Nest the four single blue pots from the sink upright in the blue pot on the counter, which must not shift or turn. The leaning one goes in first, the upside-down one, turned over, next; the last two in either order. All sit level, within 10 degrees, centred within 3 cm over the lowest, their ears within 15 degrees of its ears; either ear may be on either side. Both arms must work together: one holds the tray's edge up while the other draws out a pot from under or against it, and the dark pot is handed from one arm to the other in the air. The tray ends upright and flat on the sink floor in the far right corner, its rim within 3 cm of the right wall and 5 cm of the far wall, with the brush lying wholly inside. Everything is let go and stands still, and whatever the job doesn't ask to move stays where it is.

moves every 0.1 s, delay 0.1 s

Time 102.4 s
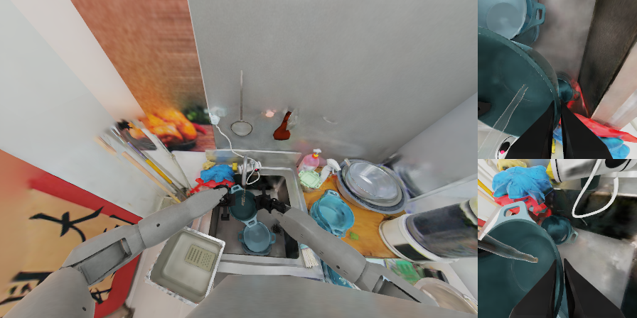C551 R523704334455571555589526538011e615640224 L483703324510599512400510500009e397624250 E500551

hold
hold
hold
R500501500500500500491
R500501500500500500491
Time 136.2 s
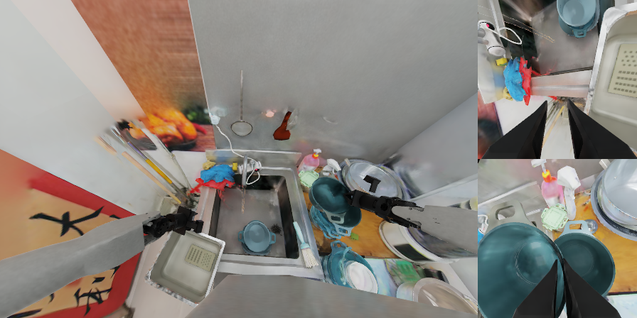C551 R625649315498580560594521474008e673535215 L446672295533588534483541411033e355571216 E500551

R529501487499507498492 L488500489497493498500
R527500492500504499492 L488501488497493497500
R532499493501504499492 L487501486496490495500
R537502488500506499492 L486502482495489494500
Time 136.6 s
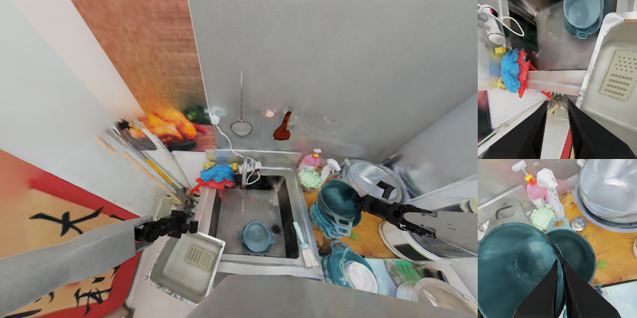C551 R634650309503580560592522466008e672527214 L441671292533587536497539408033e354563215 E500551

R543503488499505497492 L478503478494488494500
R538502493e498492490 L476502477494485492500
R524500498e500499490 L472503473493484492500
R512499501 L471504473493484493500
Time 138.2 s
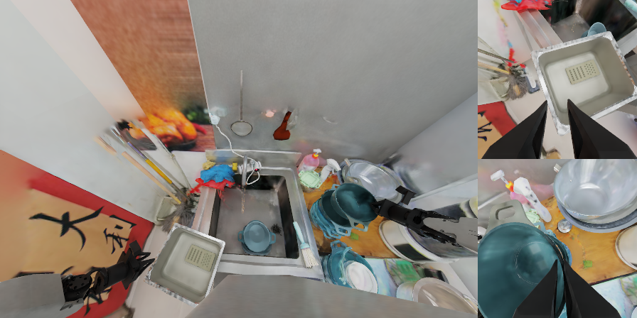C551 R650651305508580559590520461008e671524208 L406675256544580540579486440034e354529213 E500551

Re501507493 L488511486496491494500
Re501507493 L492510489496493495500
R499499503 L492509490497492495500
R499499502 L490509491497492495500
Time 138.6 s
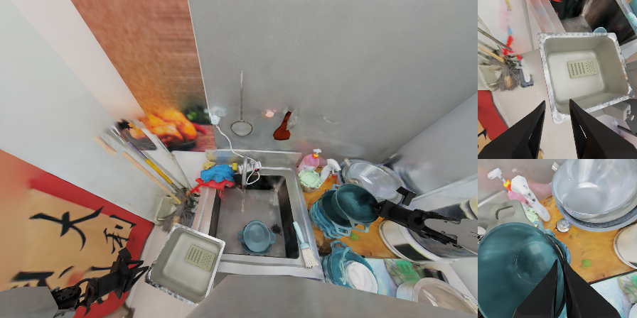C551 R650651305509580559590519461008e671525207 L401679250545579541585476453039e354530212 E500551

R500502499 L493508489497494496500
R501503498 L496506494498496498500
R501503498 L497504496499497498506
L496504495499497498506
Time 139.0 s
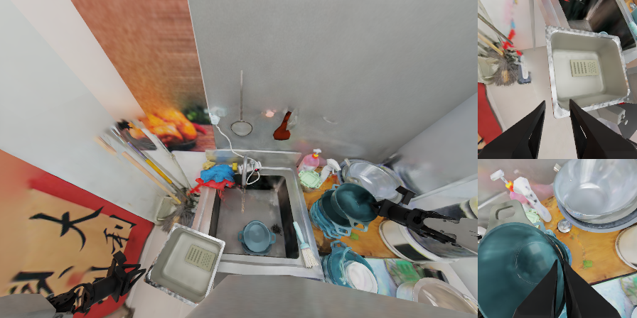C551 R650651305508580559590520461008e671525207 L398681248546578542587470460040e353532212 E500551

L495506493498496498500
Re501506494 L495506493498496497500
Re501506494 L496506494498496497500
R500499502 L497504496
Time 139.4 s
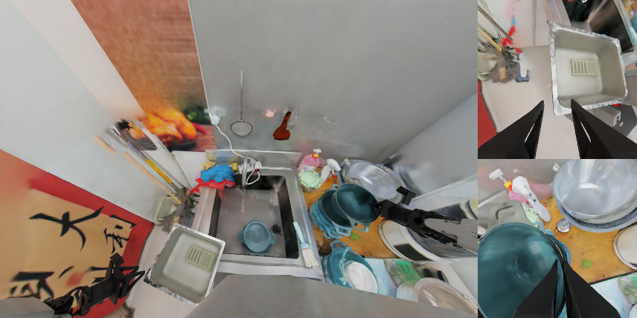C551 R650651304509580559590519461008e671525206 L396682246547578542587467465045e353533212 E500551

R499500503 L499502498
R500502499 L500502499
R501503498 L500502499
R501502498 L500502499
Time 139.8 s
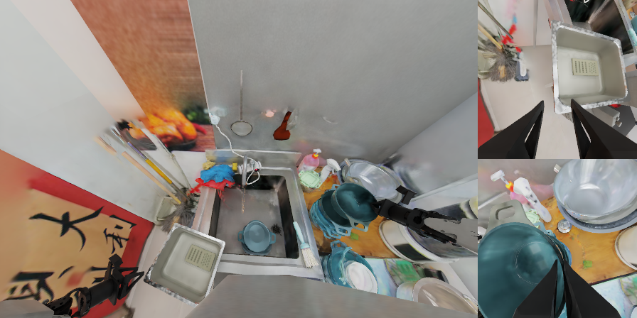C551 R650650305508580560590520461008e671526205 L396682245547578543588466466045e353533211 E500551

hold
hold
hold
hold
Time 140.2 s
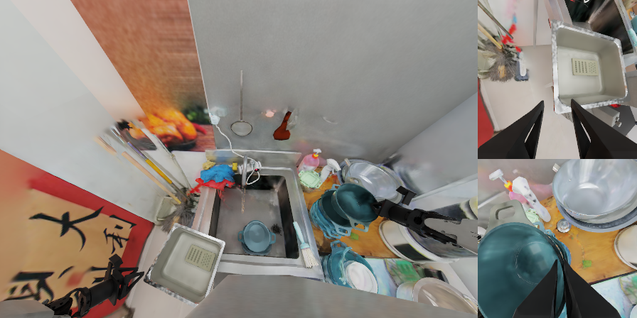C551 R650650305509580559590519461008e671526205 L396682245547578542588466466045e353534211 E500551

hold
R499509498499501501492 L505510504498500501500
R497516497 L510518508496499501500
R496524495499501503492 L517526512495499501500
R495527494498501503492 L521529515496499501500
R497527493498501502492 L519528515497499501500
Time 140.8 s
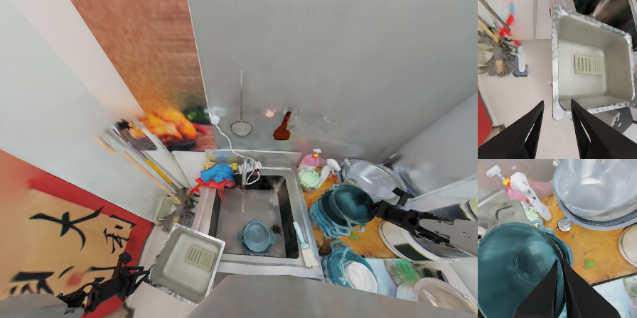C551 R649655304507581559589521460008e672530206 L399690246545581538589465470045e353540211 E500551

R497525495498501502492 L517526514498499500500
R497520498 L513521511
R499517499 L509517510
R499514499 L507512507500501500496
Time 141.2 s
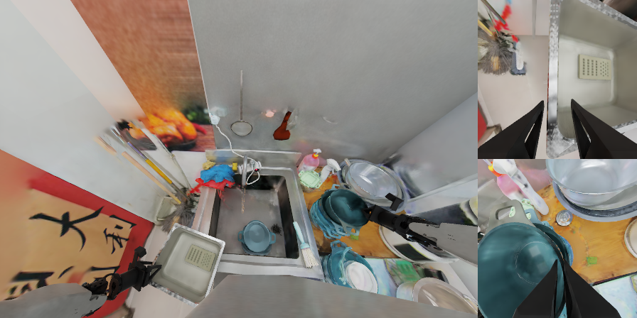C551 R648664303506582557588522459008e673536208 L405699250544583536589464473045e352551209 E500551

R500512499 L504509507
R500509499 L502504505500500501485
R500507499 L500502504501500501488
R499505499500500500514 L500500503501501500482
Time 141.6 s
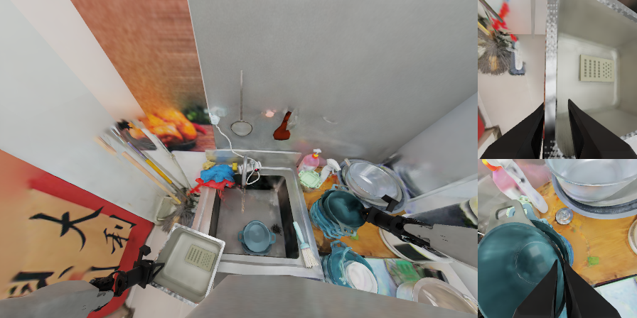C551 R648667302506582557588522458008e673539209 L407702252544583535589465473031e353555209 E500551

R500504499 L500500502500501500489
R501503499500500500510 L499500503500500500484
R501503498 L500500503501500500491
R501503498 L500500503501500500493
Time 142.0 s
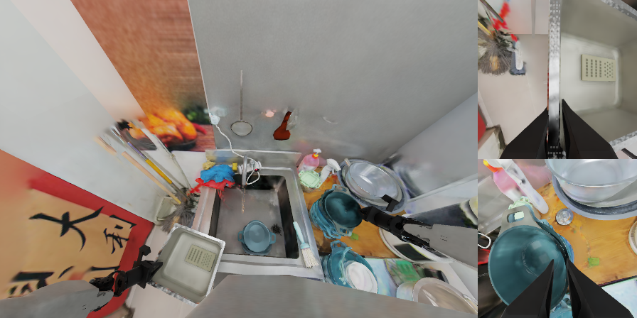C551 R648667303506582557588523459020e673539209 L406702252543583535590465472014e353555209 E500551

R501503498 L500500503501500500494
R501503498 L500501502501500500494
R500503498500500500512 L500500502500500500487
R500502499500500500512 L501498502500500499490
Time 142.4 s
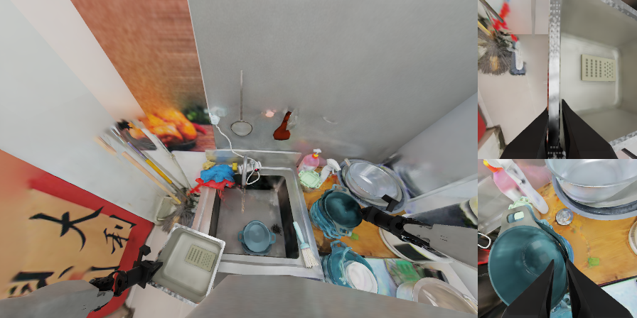C551 R648667303506582557588523459022e673539209 L406702252543583535589465472014e353555209 E500551

R500502499500500500513 L502494502500500497490
R500502500500500500507 L504489502500499494490
R500501500 L507483503500499491490
L509479504501499490490
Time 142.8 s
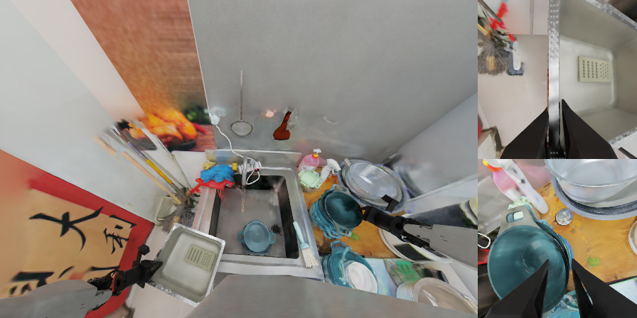C551 R648667303506582557588523459037e673539209 L407700252547581535588461473014e353553209 E500551

L516480507500498491490
L523482510499497492490
Re500504496 L534485514499497494490
Re500504496 L540488518499497495490
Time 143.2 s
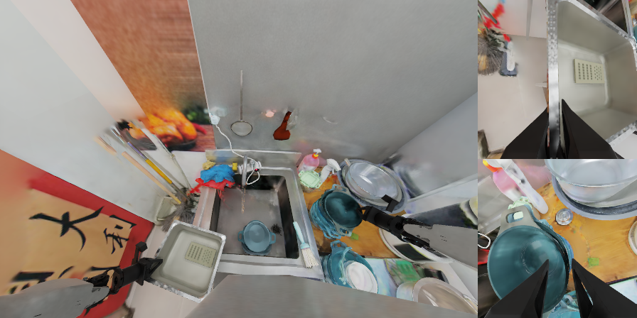C551 R648668303506582557588522459037e673540209 L410693255551578536586454477014e352550210 E500551

R499499503 L531492512499498496490
R498498505 L533493512499498496490
R500502499 L534494513498498498490
R500503497 L531494513499498498490
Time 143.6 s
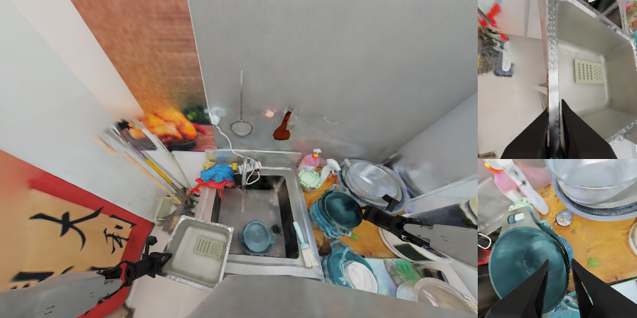C551 R648667303506581558588523459037e673540208 L420692260550579536587454482014e353553210 E500551

R500503498 L533492514500498496490
R500502499 L530493511499498496490
L526495508499499497490
L524494508500499497490
